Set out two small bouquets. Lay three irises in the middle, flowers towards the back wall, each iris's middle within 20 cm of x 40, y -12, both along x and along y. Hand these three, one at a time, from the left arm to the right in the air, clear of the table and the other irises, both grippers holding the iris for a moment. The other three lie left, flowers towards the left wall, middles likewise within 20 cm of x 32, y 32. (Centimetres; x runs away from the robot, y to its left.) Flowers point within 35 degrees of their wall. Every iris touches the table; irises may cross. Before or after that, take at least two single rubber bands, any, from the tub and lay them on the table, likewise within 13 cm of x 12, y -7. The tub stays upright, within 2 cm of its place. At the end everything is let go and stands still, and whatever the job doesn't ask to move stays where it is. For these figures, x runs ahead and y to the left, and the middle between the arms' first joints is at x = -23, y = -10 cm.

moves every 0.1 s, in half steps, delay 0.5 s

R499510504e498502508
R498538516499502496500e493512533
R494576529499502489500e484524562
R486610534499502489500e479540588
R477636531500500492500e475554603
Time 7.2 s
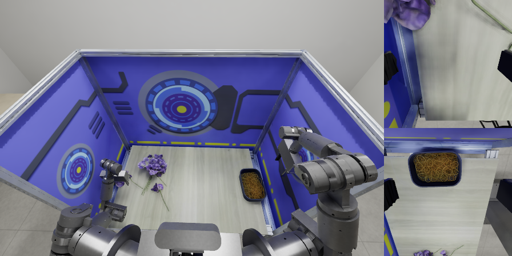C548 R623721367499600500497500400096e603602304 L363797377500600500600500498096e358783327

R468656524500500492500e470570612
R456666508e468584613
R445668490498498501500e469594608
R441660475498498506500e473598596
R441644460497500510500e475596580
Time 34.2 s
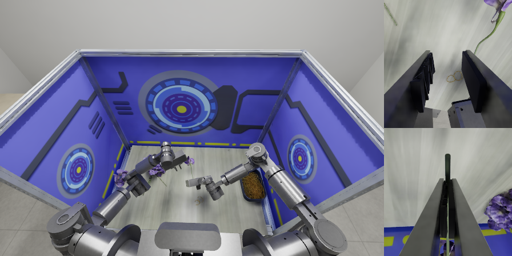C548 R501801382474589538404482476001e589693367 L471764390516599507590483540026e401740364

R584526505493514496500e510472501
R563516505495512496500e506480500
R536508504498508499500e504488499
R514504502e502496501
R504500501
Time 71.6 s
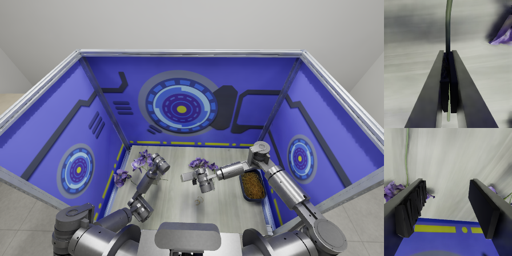C548 R491777380480593532405489472041e585698365 L431795386491600501514500599001e405771335

R485476496500490500500e495514496
R496496499
hold
hold
hold
L507496504501504498500e499498504
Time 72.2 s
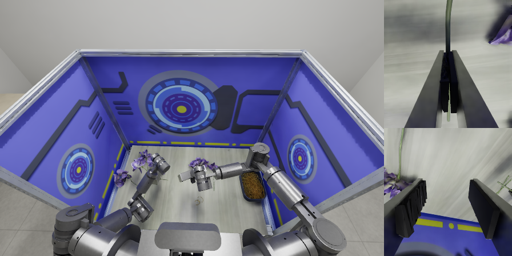C548 R487769378478592531409491459041e583702365 L431795386491600501514500599001e405771335

L525488515504514495500e498490514
L548478528508526494500e497480526
L569468534510538493500e497470539
L584460534513546491500e495460548
L593458531513550491500e493454552
L596460521510554493500e493446554
L591464509508554494500e490442555
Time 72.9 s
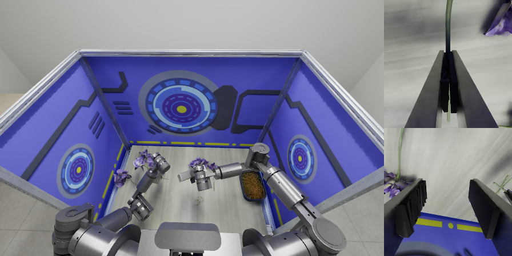C548 R487769378478592531409492459041e583702365 L438792389495600505524497597001e405768339

L581472500505550495500e491442552
L570480495501546496500e491442547
L557486491499540498500e490442543
L541490489500532500500e492448535
L529496487499526502500e492458527
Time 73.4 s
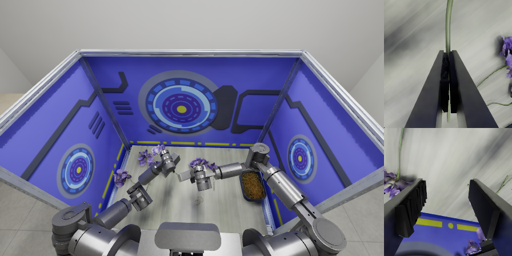C548 R487769378478592531409492459041e583702365 L464782395509599514567484572001e403756352

L519498491498518499500e495468519
L509498496498510499500e497482512
Le501492504
hold
hold
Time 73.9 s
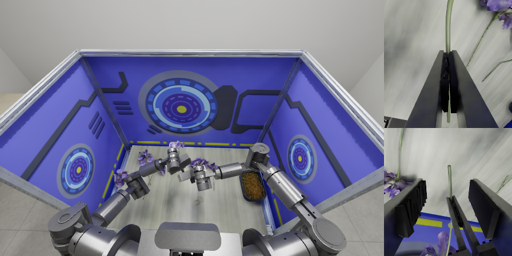C548 R487769378478592531409492459041e583702365 L480779391515598508588483544001e401743362

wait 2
R493522509e497524497
R486562521500504500500e487566488
R487570517e486570484
R495536503e494534492
R500508500
hold
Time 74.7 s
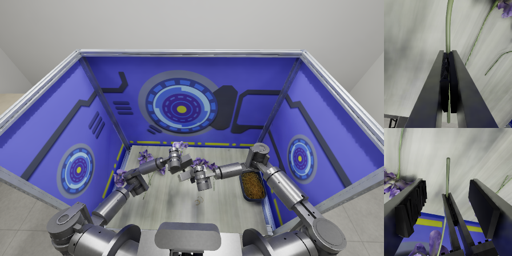C548 R486771379478592531409492459041e583704364 L481779391516599507590483540001e400739364

hold
hold
R500500500500500500460
R500500500500500500460
R500500500500500500486
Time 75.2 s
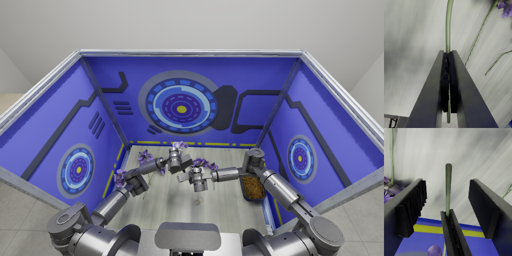C548 R485780382478592531408491461041e581713362 L481779391516599507590483540001e400739364

hold
hold
hold
hold
hold
hold
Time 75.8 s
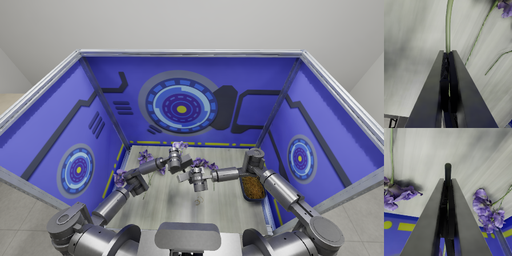C548 R485780382478592531408491461001e581713362 L481779391516599507590483540001e400739364

hold
L500500500500500500525
L500500500500500500525
L500500500500500500507
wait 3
L488470499
L476440497
L459436499
L442442498
L467470499
L496494501
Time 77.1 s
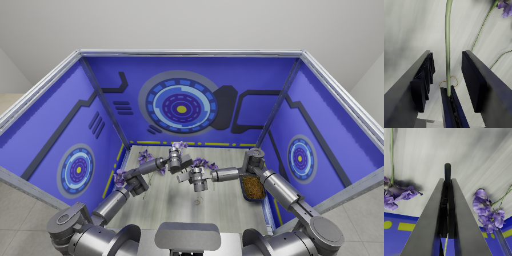C548 R485780382478592531408492461001e581713362 L479776391515599507590483540026e399738365

hold
hold
R493520504498504501500e495514495
R478574512494516507500e482546482
R468632516491524510500e470576466
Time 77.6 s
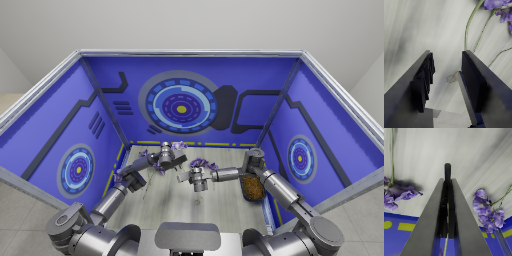C548 R485780382478592531408492461001e580715362 L471765390516599507590483540026e395735368

R474660511490526505500e463590454
R487650502491524504500e464580450
R495600495495514503500e480552467
R500538494e492520485
R499506496
hold
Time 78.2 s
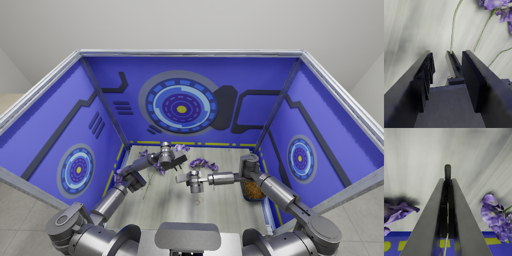C548 R479804386478593530404484477001e576724357 L471765390516599507590483540026e395735368

hold
hold
L498502501e499504498
L489510501500506500500e495516495
L481522501502512501500e489532488
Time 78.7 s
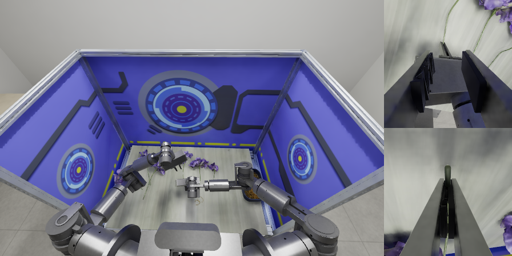C548 R478817385479593529403483484001e573734351 L471765390516599507590483540026e395736367

L473534501502516501500e485546481
L461542499502522501500e480558474
L451550498502524501500e476566466
L442558498501524502500e472572461
L431564495503526505500e470574454
L419568491503526505500e465576446
L412570487500524506500e461574441
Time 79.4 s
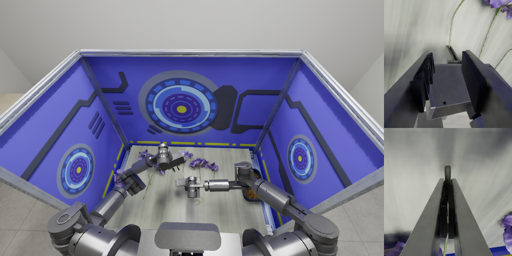C548 R478817385479593529403483484001e573734351 L464771391516598507595483528026e391745363

L405572483500522508500e462570437
L400570478500522508500e461566433
L398566473497520510500e461558433
L399560469497518512500e462550437
L405552467497516510500e465542440
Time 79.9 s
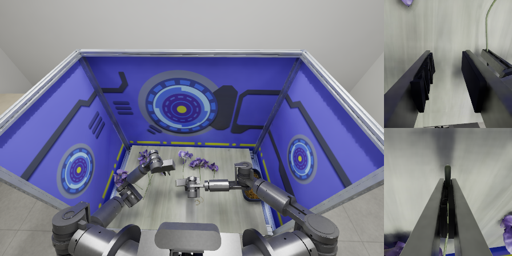C548 R478817385479593529403483484001e573734351 L444788389513599505599487503026e383764350

L415544469495512509500e469534448
L429534471495510509500e475524457
L448524477496508505500e482518468
L470514487e489510480
L491506495e496504493
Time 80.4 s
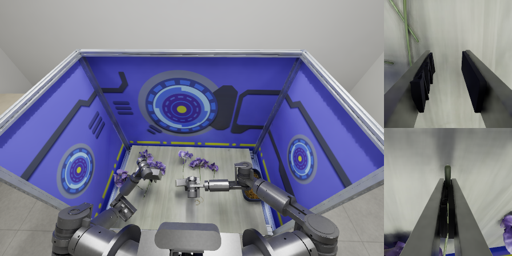C548 R478817385479593529403483484001e573734351 L416805382505600503599496484026e373778334

hold
hold
hold
hold
L498512499499500502494
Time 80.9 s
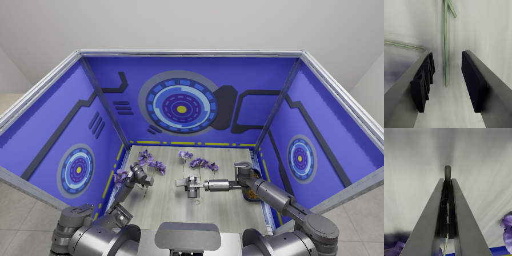C548 R478817385479593529403483484001e573734351 L404811378500600500598499479026e368784325

L498524499499500502494
L498526499
L498526499
L499528498
L499516498
L498516499
L498524499
L497528497
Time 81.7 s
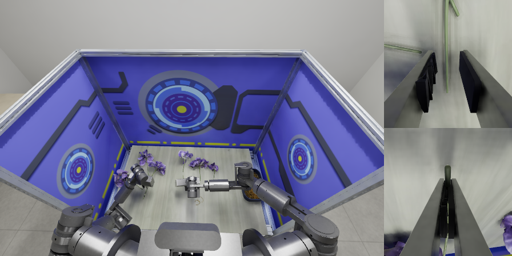C548 R478817385479593529403483484001e573734351 L404816378500600500598500479021e367785323

L498524499501502502500
R499512502 L498518499
R499524502 L499514498
R501518498 L501508498
R501518498
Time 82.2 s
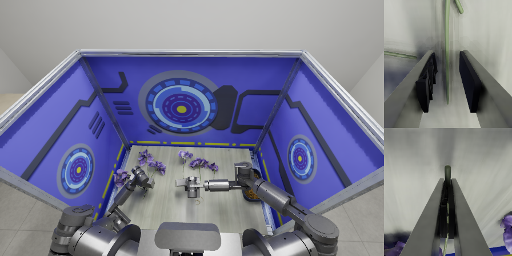C548 R478817385479593529403483484001e573734351 L404822378500600500598500479021e365786321

R502524501
R502516501e497518489
R500504500500500500521e498514491 L500500500500500500480
R501502498498500499521 L500500500500500500480
R509468490500500500506 L508468500502500499500
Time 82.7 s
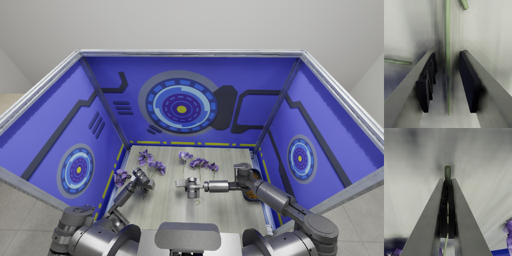C548 R478821385478593529403483484001e572736350 L404825377499600500598501479021e364786319

R516434482 L519438499505500497500
R527424487500500500519 L526430503507500498500
R534418491500500500519 L526430503507500498500
R537420494500500500505 L525430501507500498500
R538424496 L525430501507500498500
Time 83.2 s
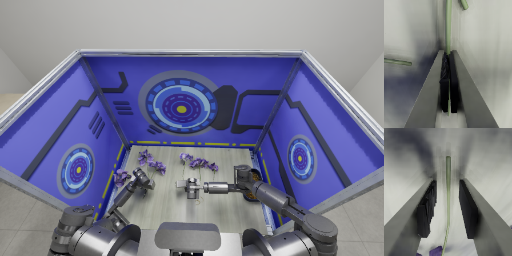C548 R479820384479593529403483484021e574737350 L404823377499600501598501478002e366786320

R538424496 L526428503507500498500e551484527
R537422496 L526428503509498498500e552482527
R521456500 L516460502
R503492503 L504492501
hold
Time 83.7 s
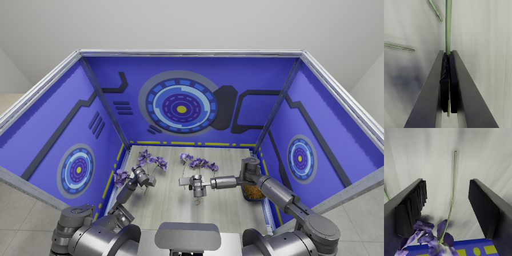C548 R488799380479594528403483484041e583730358 L411803377500600507598501478002e374783326

hold
hold
L502500501e500500500
L504502501499494498500e502500501
L506504502499488498500e502500499
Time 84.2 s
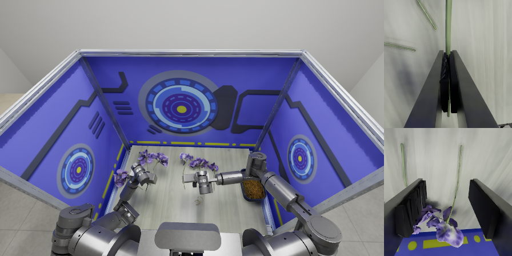C548 R493789379479593529403483484041e588724362 L414794377501599511598501479002e381780331

L508506502498484499500e505500497
L510510501499478498500e507502496
L514512502499472498500e508502494
L516512501497468497500e509500496
L518514501497466497500e512502495
L518516503497462497500e512502493
L518518501497458495500e512502493
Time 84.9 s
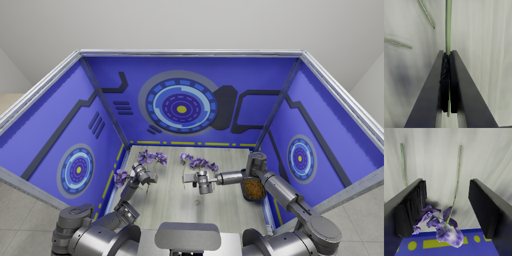C548 R493789379479593529403483484041e588724362 L416796378502600510600499492002e382780330

L521518500497456497500e513502491
L523520500495454496500e514500494
L522520502497454497500e515502492
L521522500496452499500e515502492
L523522498497452497500e515502492
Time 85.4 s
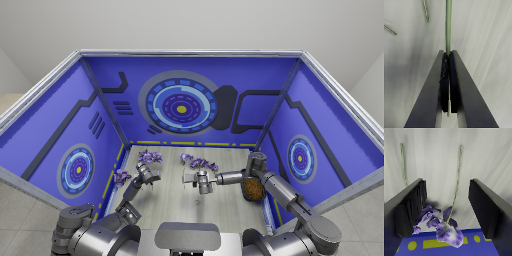C548 R493789379479593529403483484041e588724362 L420800378502600508596496529002e385781329

L523522498497452497500e515502492
L523522498496450499500e517500492
L521522498496452499500e517500492
L521522498496454499500e515500492
L521522498496454499500e514500494
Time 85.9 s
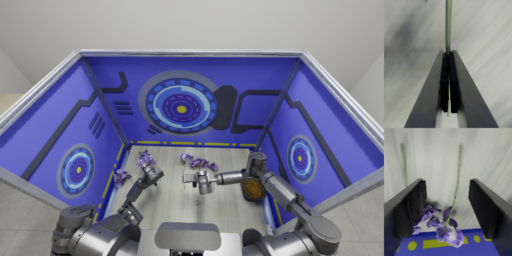C548 R493789379479593529403483484041e588724362 L427806379502600505572495569002e389781326

L520520497498456499500e514500494
L518520497498460501500e512500493
L518518497498462501500e514500494
L516516496498464499500e512500493
L514516496498470499500e510500495
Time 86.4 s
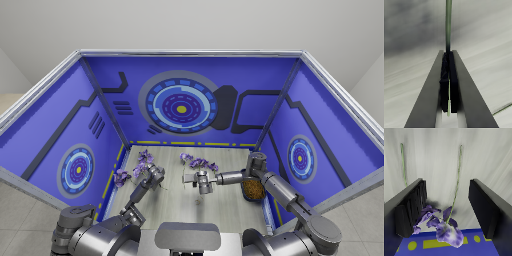C548 R493789379479593529403483484041e588724362 L433812378502600502532497595002e393782324

L511514497498474501500e509500496
L511510497498476501500e507498496
L509508498500482500500e505500497
L506506500500488500500e503500497
L504504499500494500500e502500499
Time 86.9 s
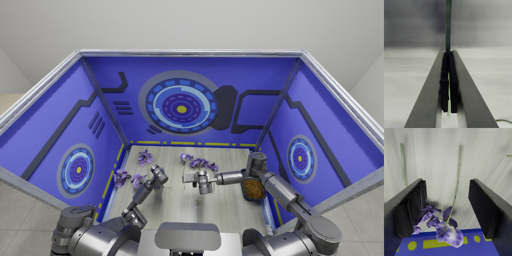C548 R493789379479593529403483484041e588724362 L437817378501600501496499600002e396782322

Le501500498
hold
hold
hold
hold
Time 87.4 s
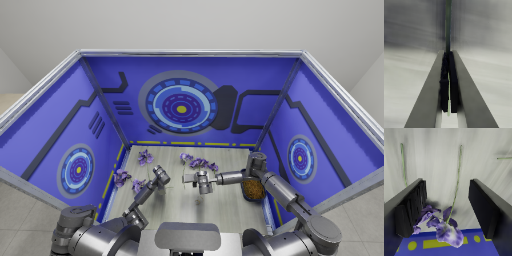C548 R493789379479593529403483484041e588724362 L439819377500600500481500598002e397782321

L500512500
L498524499
L498516499
L498516499e513504485
L498524499e514506479
L501516496
L501504498
L500500500499498502500
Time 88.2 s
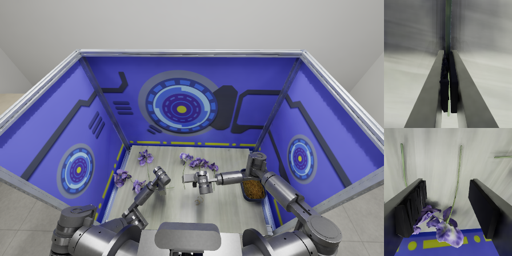C548 R493789379479593529403483484041e588724362 L439822377500600500481500598002e397783319

L500500500499498502523
L502500501500500500523
L500500500500500500507
hold
hold
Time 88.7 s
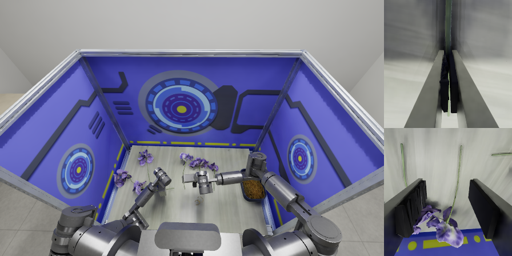C548 R493789379479593529403483484041e588724362 L438825377500600500480500598002e398783317

hold
L496460505
L491418508
L482408520
L471412529
L484452518
L498490506
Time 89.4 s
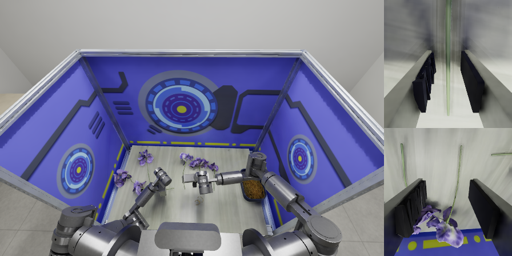C548 R493789379479593529403483484041e588724362 L438821377499600500480500598024e399782319

hold
hold
L499500502500502500500e497500503
L496500507500510500500e491498508
L491500516500518500500e484498514
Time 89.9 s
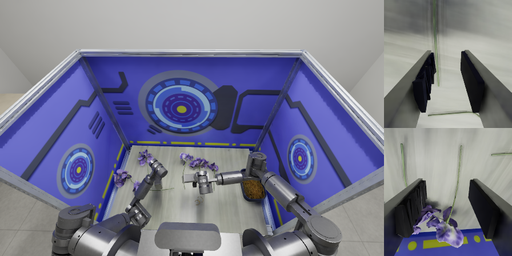C548 R493789379479593529403483484041e588724362 L434805381500600500480500598024e401778327

L487502523502526501500e476496520
L481502530504534501500e469496522
L476504533502540501500e461494526
L471504535502544501500e456492531
L468504539501548502500e451490532
L466504538501550502500e449486533
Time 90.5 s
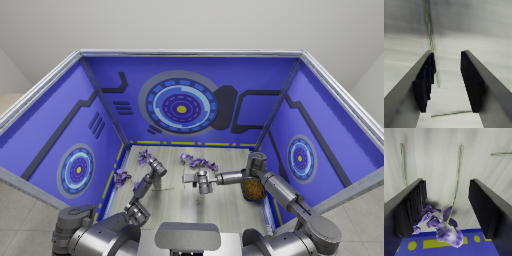C548 R493789379479593529403483484041e588724362 L432805384500600501494499600024e398777330

L462502537501552502500e445486532
L459504536499552502500e445484532
L457504535499550502500e444482530
L455502533499550502500e444480528
L454502530499548502500e447480526
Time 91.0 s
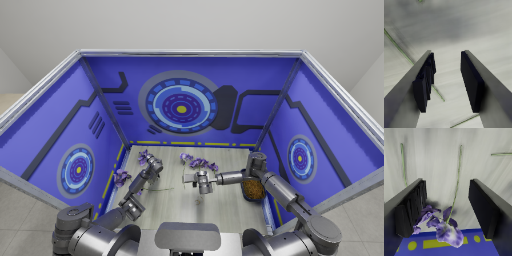C548 R493789379479593529403483484041e588724362 L425807394500600502538498592024e386774338

L455502527498544501500e450480523
L459502521498540501500e453480520
L463500521498534499500e458482517
L466500517498528499500e465484513
L473500513498524499500e470486510
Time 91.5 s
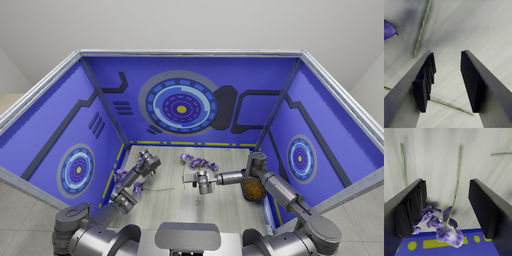C548 R493789379479593529403483484041e588724362 L414807403500600502578499562024e372770346

L481500507498518499500e479490509
L488500505500508500500e489494503
L495500503e496498501
hold
hold
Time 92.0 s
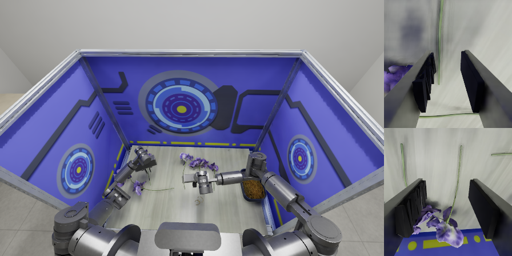C548 R493789379479593529403483484041e588724362 L405808408500600500594500534024e361766350

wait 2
L499512498
L499524496
L499528496
L499528496
L497528495
L497520497
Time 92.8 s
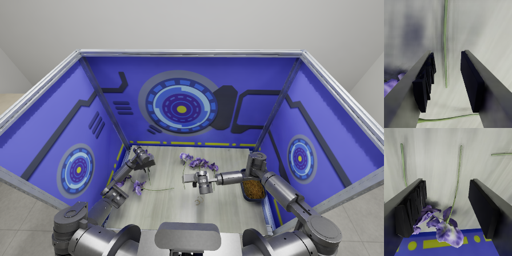C548 R493789379479593529403483484041e588724362 L403809408501600500595499531024e359765350

L499520498499498502500
L499524496
L499526496
L499528496
L499520496
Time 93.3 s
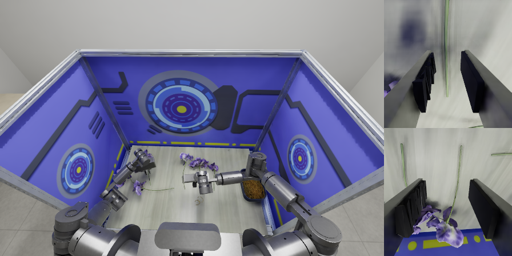C548 R493789379479593529403483484041e588724362 L403816407500600500595500531024e358767347

L499514498
L500514500
L500508500
hold
L500500500500500500477
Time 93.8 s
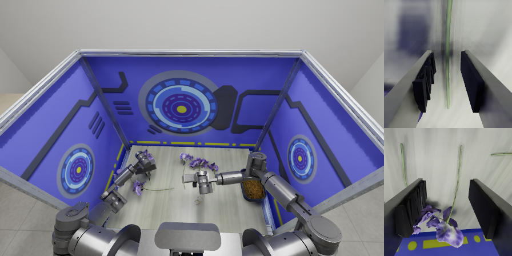C548 R493789379479593529403483484041e588724362 L403822407500600500595500532024e357769345

L500500500500500500477
hold
hold
hold
hold
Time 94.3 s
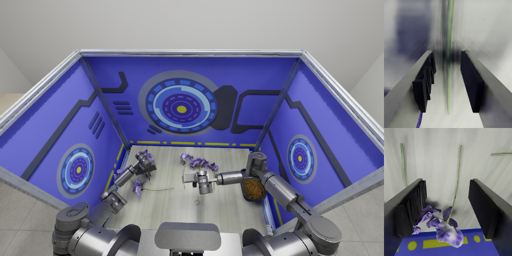C548 R493789379479593529403483484041e588724362 L403824407500600500595500532003e357769345

L500456500
L500410500
L501442504
L501488504
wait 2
L503500505500494500500e506500502
L509498521502482499500e517500505
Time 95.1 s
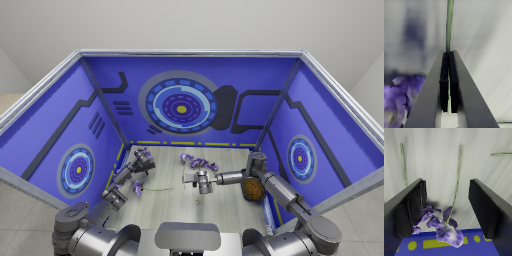C548 R493789379479593529403483484041e588724362 L403813407500600500595500531002e358767347

L516494540505468495500e533498507
L521494552505454495500e549498510
L525496557504444495500e561494513
L529498558504438493500e569490513
L533504551502434494500e576488511
L538510540497434495500e580484510
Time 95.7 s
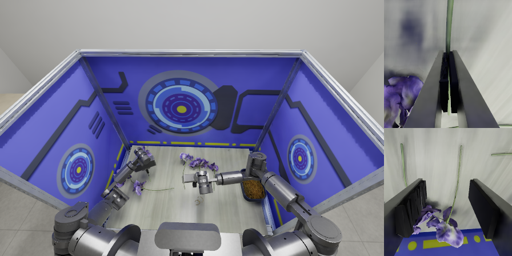C548 R493789379479593529403483484041e588724362 L404812411501600502589498545002e363766349

L543514531497438497500e581482509
L549518518494444498500e578480504
L550522506492450498500e572478502
L548520499494458500500e565480500
L543518494495466503500e553482496
